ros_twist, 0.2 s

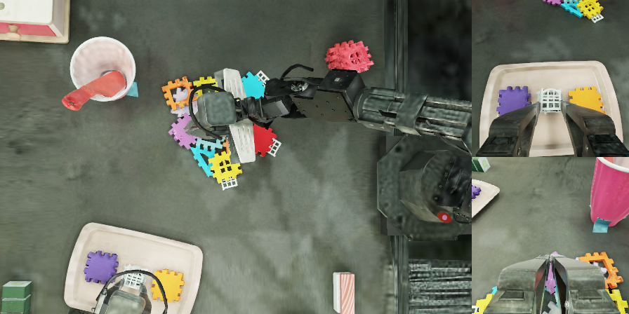R 94 -23 60, -16 76 -63, 98 19 -3, 0. L -172 74 52, 58 -17 -80, -28 -96 1, 26. Camera 13 3 840, 4 -13 -99, 0 -99 13

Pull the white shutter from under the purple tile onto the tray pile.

right_twist: {linear: {x: -0.038, y: -0.019, z: -0.001}, angular: {x: -0.53, y: 0.00, z: -0.47}}
right_gripper: {position: 0.000}
left_twist: {linear: {x: 0.000, y: 0.000, z: 0.000}, angular: {x: 0.00, y: 0.00, z: 0.00}}
left_gripper: {position: 0.023}
